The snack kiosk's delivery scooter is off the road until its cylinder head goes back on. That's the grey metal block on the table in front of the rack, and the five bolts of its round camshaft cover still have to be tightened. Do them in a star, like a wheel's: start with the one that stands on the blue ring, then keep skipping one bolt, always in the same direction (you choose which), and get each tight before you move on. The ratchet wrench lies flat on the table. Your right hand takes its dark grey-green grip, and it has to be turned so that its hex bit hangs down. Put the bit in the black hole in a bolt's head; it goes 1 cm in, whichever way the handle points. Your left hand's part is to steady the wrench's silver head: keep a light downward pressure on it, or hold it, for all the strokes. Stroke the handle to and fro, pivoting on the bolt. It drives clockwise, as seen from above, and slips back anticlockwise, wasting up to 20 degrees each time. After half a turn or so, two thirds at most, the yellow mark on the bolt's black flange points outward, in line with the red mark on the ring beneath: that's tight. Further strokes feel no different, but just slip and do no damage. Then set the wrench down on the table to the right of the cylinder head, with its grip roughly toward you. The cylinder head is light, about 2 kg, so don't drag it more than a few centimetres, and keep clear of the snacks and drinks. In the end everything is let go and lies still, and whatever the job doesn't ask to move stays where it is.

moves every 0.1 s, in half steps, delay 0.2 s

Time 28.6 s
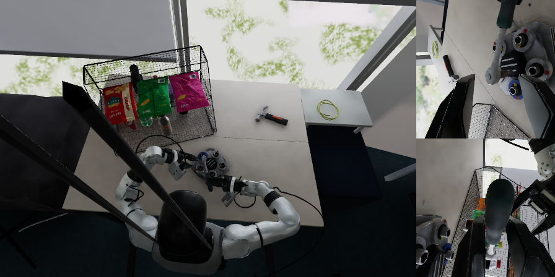C561 R505708318405519525480402499018e571680275 L496700333579561502441576472040e431695303

R496480504505500506490 L506500501505508510500e503472510
R496484504
R496488502 L506490501
R498492502 L504486504
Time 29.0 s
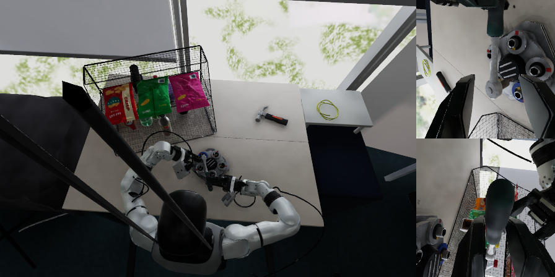C561 R505707319405517525482402498018e571680275 L499702333571570496430570484040e436690308

R498496500 L504486504
L502492502
L500494502
hold
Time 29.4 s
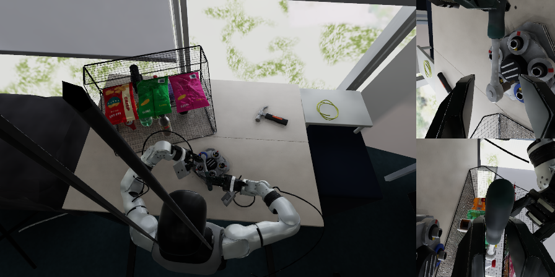C561 R505706319405516525483401498018e571680275 L499701333571570496430570485040e436689308

hold
hold
hold
L510514499
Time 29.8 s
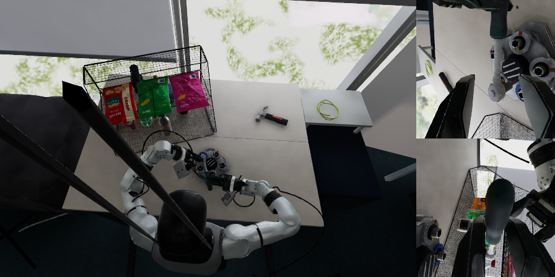C561 R505706319405516525483401498018e571680275 L499700333572570496431571485040e436689308

L520524496
L534540497
L542548494
L536540497e516510504
L524530498e510504503
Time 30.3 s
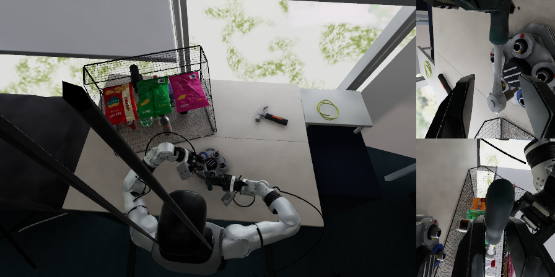C561 R505706319405516525483401498018e571680275 L502703332572569496431571485040e438691308

L512516501500500502460
L506508501500500500460
L504504500500502500474
L502502500500502500489
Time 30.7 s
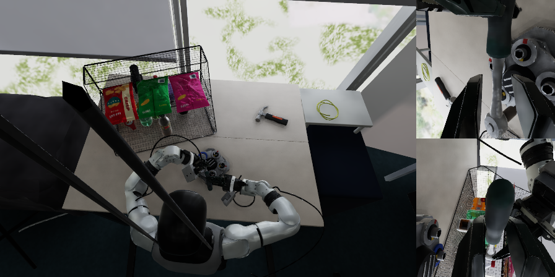C561 R505706319405516525483401498018e571680275 L507708332572570496431570485019e440692309

L502502500500502500489
L502502500500500500489
R500500500500500500518
R500500500500500500518
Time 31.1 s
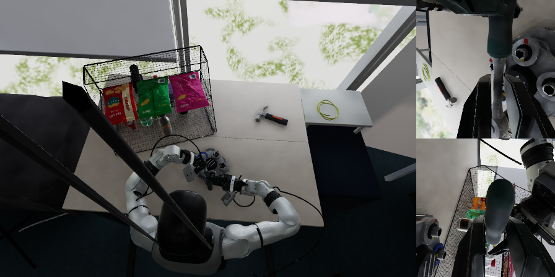C561 R505706319405516526483402497018e571680275 L507708332572569495431571485012e440692309

R500500500500500500515
R502504500 L502498498
R502504500 L502498498
R502504500
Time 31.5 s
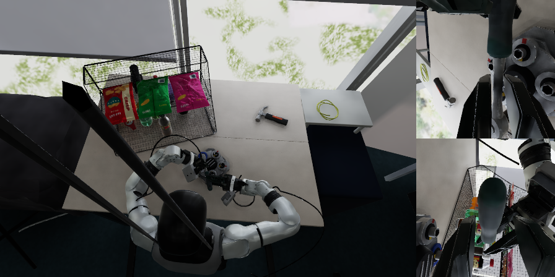C561 R505705319404515526484401497035e571680275 L507709332571570495430570485011e440692309

hold
R492508499501502492500
R484510500503504488500
R472510499504506484500
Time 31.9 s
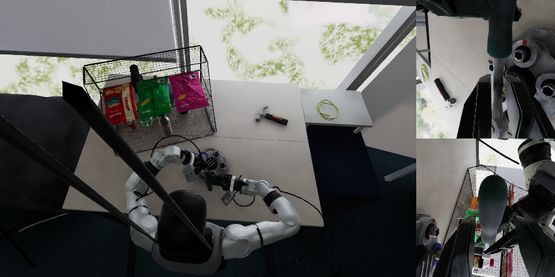C561 R505705319405515526484401497035e571680275 L507709332571570495430570485011e440693309

R468510499506506481500
R468510499506506479500
R470508499506506481500
R480504500503504490464
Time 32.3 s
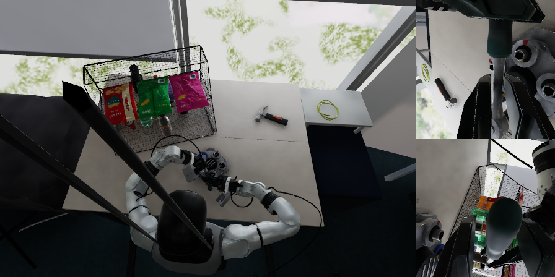C561 R500708319408526529472404495035e571680275 L507709332572570495431570485011e440693309

R490500499502502498464
R496500500500500500479
R496498498500500502482
R496498498500500502482
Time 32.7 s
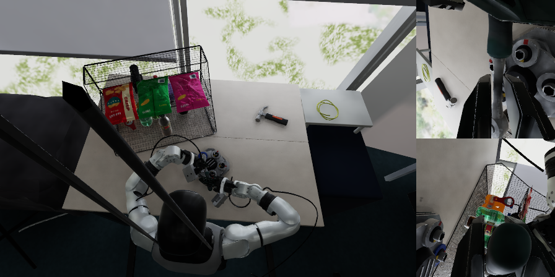C561 R498709319410531532465406494019e571679275 L507709332572569495431571485012e440693309

R496498498500500502482
R496498498 L500500500500500500515
R498498498 L500500500500500500515
L500500500500502500512
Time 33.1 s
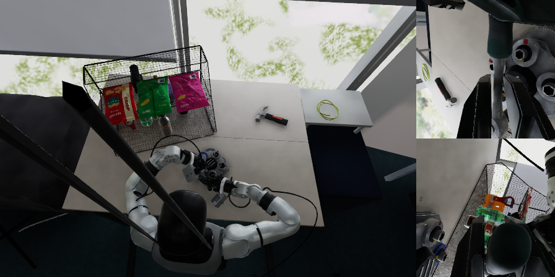C561 R498709319411531532465406494019e571680275 L507709332572569496431571485012e440693309

hold
hold
hold
hold
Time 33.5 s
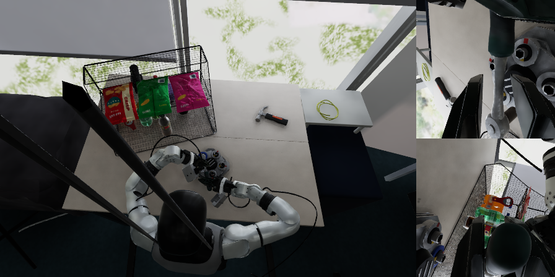C561 R497709319410530532466406494019e571680275 L507709332572569496431571485025e440692309

L488488499
L476476500
L466466503
L466462501
R499502508 L474478506486486497487
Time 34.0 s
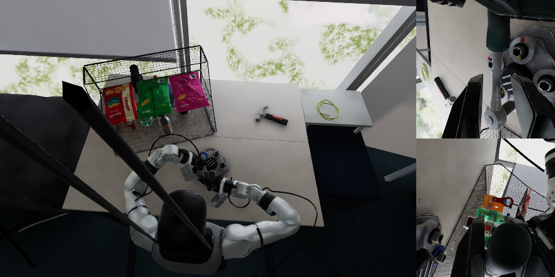C561 R497709319410531532466406494019e571680275 L505708332571570495430570485025e439692309

R499504514 L483492512470472497487
R498506524 L484504524445452497492e481492492
R499508532500498500490 L479510532431438496500e481492492
R499510536 L475516536421430495500
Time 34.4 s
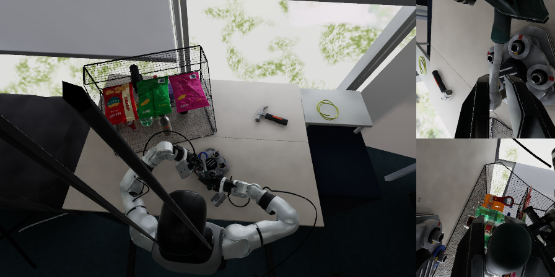C561 R497709320410530532466406494019e570681276 L500703334573568495433569471013e436690308

R502510538 L477516536419428494500
R501510534 L476516538419428494500
R501510532502498500490 L472516541419426496500
R500512526 L472516543417424496500
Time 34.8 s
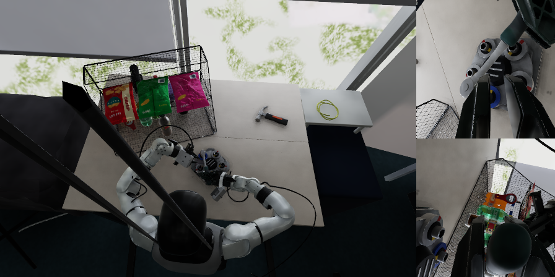C561 R497711326410530531467406495019e568683281 L497705339577563494457546422013e434689307

R502514522 L472514541417426496500
R501512514 L474512541419426496500
R499512510 L474514539419426496500
R499510506 L471516537419426496500
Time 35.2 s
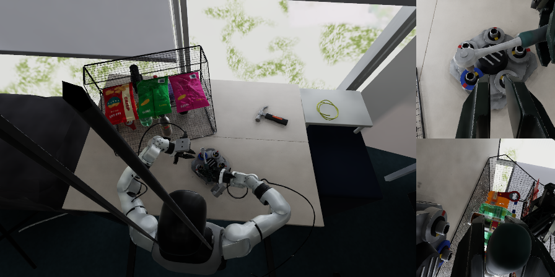C561 R497714330409530530468406496019e566685284 L493708346580559499498502400013e435688308

R498512504 L471516537417426496500
R500512502 L475514531429438497500
R498510500 L478514524442450498500
R498506500 L481512514468470499500
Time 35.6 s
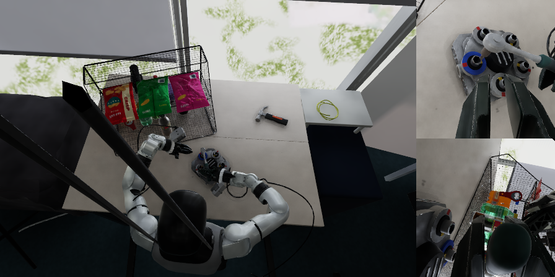C561 R497716331409530530467406495019e566686285 L490710353581558507537457418013e439686310

L488508505486486499500
L494502503
L494502501
L494504501
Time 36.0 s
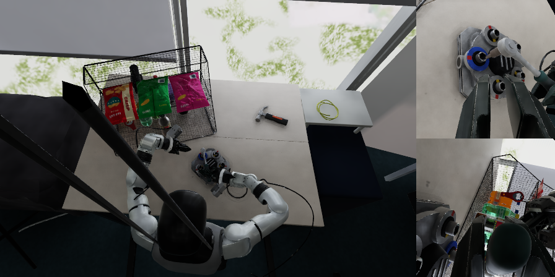C561 R497717331410530530467406495019e566687285 L488711355581558509549442435013e442684312

L496502500
L496502500
L496502500
hold
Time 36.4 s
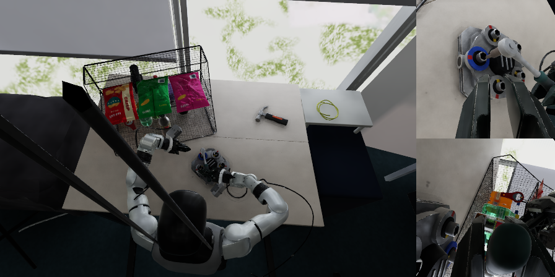C561 R497717330410530530467406494019e566687285 L487711355581558509549442435013e442684312

hold
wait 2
R502500504502498500490 L505504506498502504500
R505504508504498498490 L511506511
R505508506 L530510515
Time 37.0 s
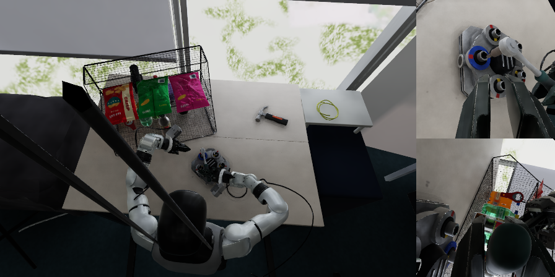C561 R497717331410530530467406494019e566687285 L487711355581558509550442435013e442684312

R504512504 L546510514
R502512502 L553514513
R502518502 L551516513
R504520500 L537522511
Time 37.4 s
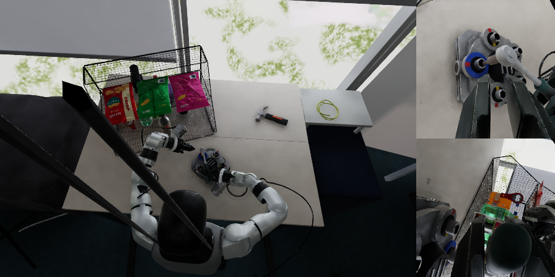C561 R497717331409530530466406492019e565687285 L492713356580559507549441436013e447683313

R504520500 L527522508
R504518502 L512524503
R502516500 L512528497
R502512500 L507528493
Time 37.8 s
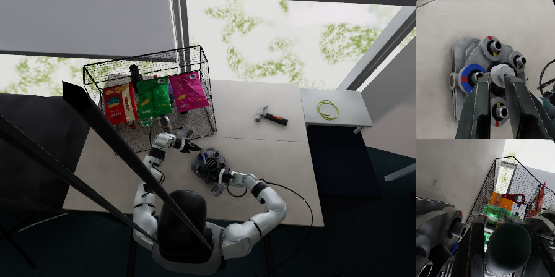C561 R497720331409530530466406491019e564688286 L499717358580559508550441436013e453683314

R502506502 L505526493
R490502503500512502490 L505522493
R480502504500524502490 L505522491
R467500509500542500490 L503522492496500504500
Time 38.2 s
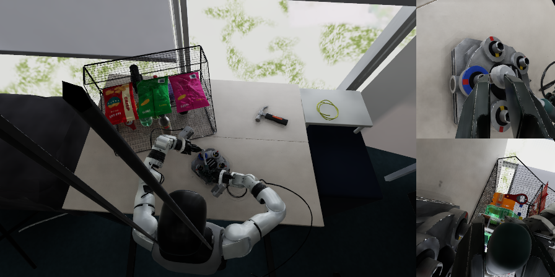C561 R497722331410530530466406492019e564689285 L500719358581558509548442434013e453686314

R459500514500554500490 L503522492497500506500
R454498520498562500490 L501522490494500505500
R454498524500564500490 L501522490494500505500
R457496532500568498490 L501520490494500505500
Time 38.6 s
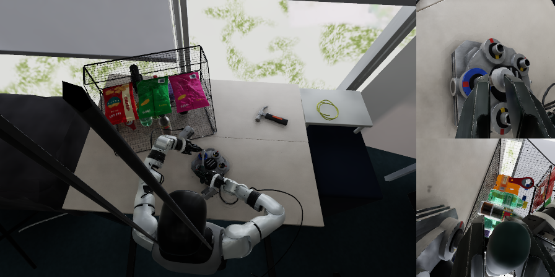C561 R491722333419529551466406500019e563695283 L500718358581557510548443433013e453686314

R461498536502574498490 L501520490492500505500
R464498548502582498490e352576526 L501520490492500505500
R467498555502586498490e325550521 L499520490492500505500
R478498548504570496490 L497518490494500505500
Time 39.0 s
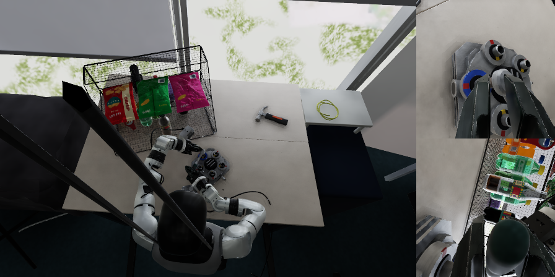C561 R482722340448531580470406516019e548709287 L500718359582557511548443433013e452687314

R489500537503554494490 L497518492494500505500
R505500506505510493490 L499518492494500505500
R514498479504478496490 L497518492492498505500
R526498451504442498490 L495518492495498507500
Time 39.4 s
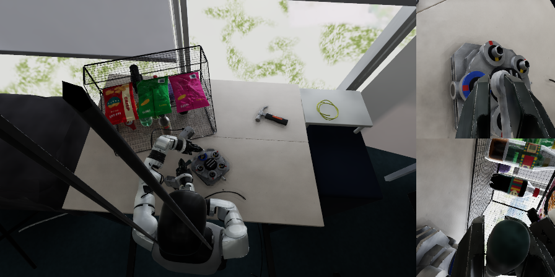C561 R477722347480531593477406527019e524714290 L501718358582557510548443433013e453687314

R537496442502430502490 L495518492495500507500
R541494444500424504490 L497518490494500505500
R541492450497428506490 L497520492492500505500
R541494462497434506490 L497518492494500505500
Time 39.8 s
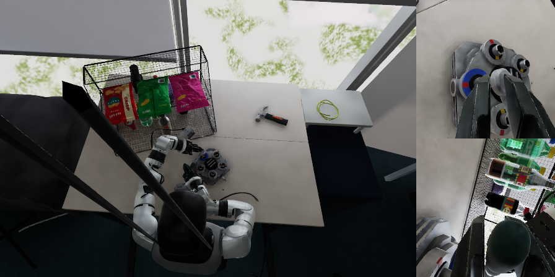C561 R482723340453530583466407515019e544711287 L501718358582557510548443433013e453687314

R541496468494440505490 L495520494495498507500
R540496476496444504490 L497518494497500506500
R542498480496444502490 L495518494495498507500
R539498486498450502490 L495520494494500505500
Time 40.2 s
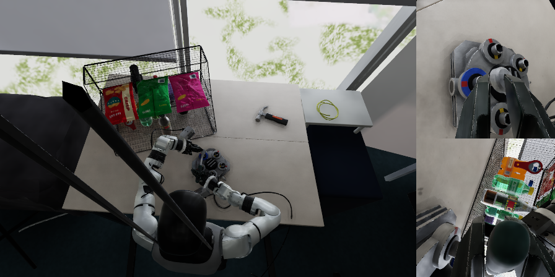C561 R490722334424530558464407502019e563698283 L501718358582557510548443433013e453686314

R537500492498456502490 L495518494495498507500
R514500499498486502490 L495518494497498506500
R492500503498512500490 L496518496497498506500
R469498511500540500490 L497518494496500504500
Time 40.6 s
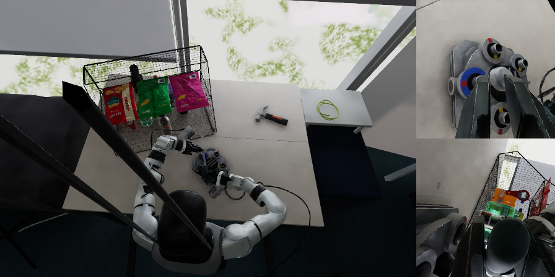C561 R496722331411530535465406493019e565690284 L501718358582556509547442434013e453686314

R459498516500554500490e492556477 L495518494496500504500
R454494522500562502490e473576487 L495518494497500506500
R456492526502564500490 L497518494497500506500
R461498534502568498490 L497518494495498507500
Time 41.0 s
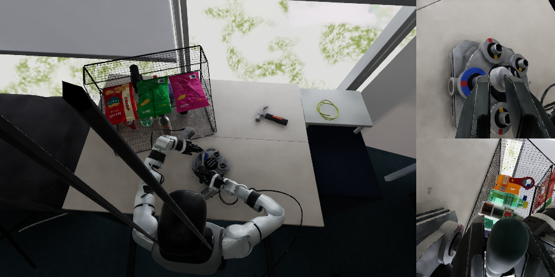C561 R491722333419530551466406501019e563696283 L501718358582556509547442433013e453687314

R461498538502572498490 L497518494495498507500
R464498548502580498490 L495518494495498507500
R471500559502588496490 L495518494495500507500
R476498548504572496490 L497518492494500505500
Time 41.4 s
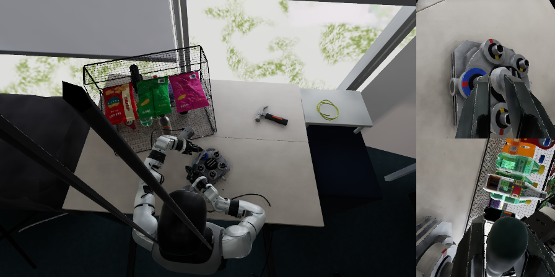C561 R482722340447531579470406516019e548710285 L501718358582557510548443433013e453687314

R496502541503556494490 L495520492494500505500
R498500518505528493490 L497518494497500506500
R501498506504512496490 L497518494495500507500
R504498500 L495518492495500507500
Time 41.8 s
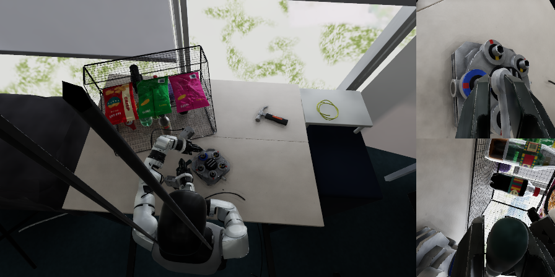C561 R477722348483531593477406527019e524714289 L501718358582557510548443433013e453686314

R504496498 L495518492495500507500
R504496498 L497518492496500504500
R502496498 L497518492496500504500
R502496500 L499518492494500505500
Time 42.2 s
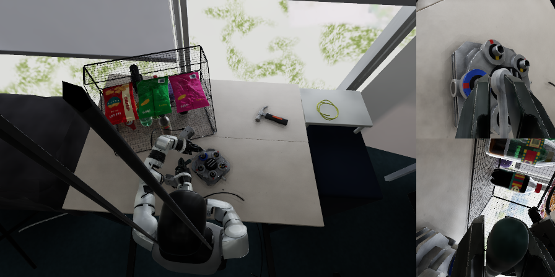C561 R477722348486531594477407528019e521714289 L501718358582557510548443434013e453686314

L497518492494500505500
L495518492494498505500
L497518492495500507500
L499518492494500505500
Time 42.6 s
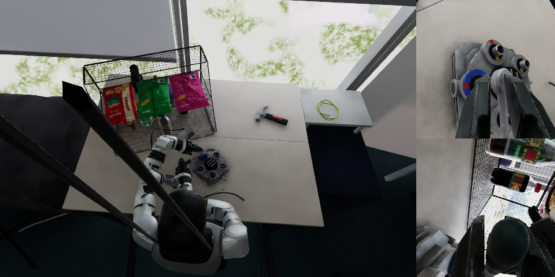C561 R478722348486531594476407527019e521714289 L501718358582557510548443433013e453686314

L495520492492498505500
L497518492494500505500
L497518492494500505500
R506498483502478500490 L497516492494500505500
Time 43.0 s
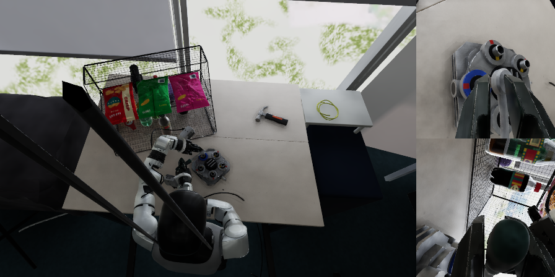C561 R478722348486531594476407527019e523714289 L501718358582557510548443433013e453686314

R511498465502458500490 L495514492494500505500
R519496442500426502490 L495516492495500507500
R538496432496410504490 L497516492495500507500
R544494436494406505490 L497516494495500507500
R541492444489414509490 L497514494496498504500
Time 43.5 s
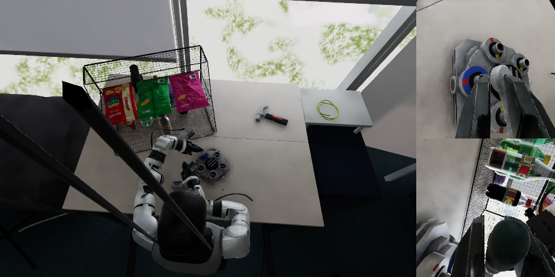C561 R482723342461529587467407516019e539713287 L501718358582557509548443433013e453686314

R532488455489422511490 L496514498
R539494464489426509490 L498510498
R534490475489434509490 L496512500
R535492483489442509490 L496512502
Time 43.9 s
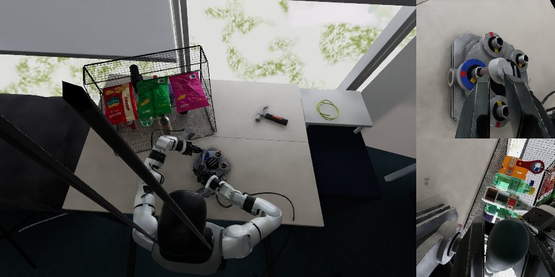C561 R492723334424531557461408499019e563697282 L501719357582557508547441434013e453687313

R509492491491478509490 L496512504
R488492499493510507490 L494512505
R463490508497540506490 L494512505501498506500
R453490512495552507490 L494512505501498506500
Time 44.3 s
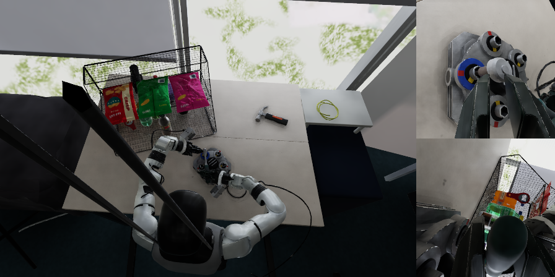C561 R497723331411531534464407491019e564691285 L501719356582557507547441435013e453687313

R450488521497562506490 L494512503501498506500
R448488521495562507490e448588499 L496512502501498506500
R449490529496568504490e413598510 L496512500
R449490535498570504490 L496512498
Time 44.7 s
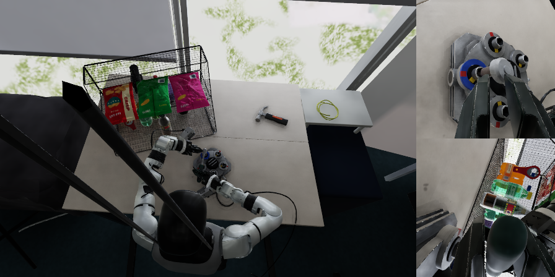C561 R490723335426530560464407503019e561699283 L501719357582557508548441434013e453687314

R452494541498576502490 L498512498
R454496549498580500490 L500512496
R464496542500564500490 L500512496
R473498533502548498490 L500512496
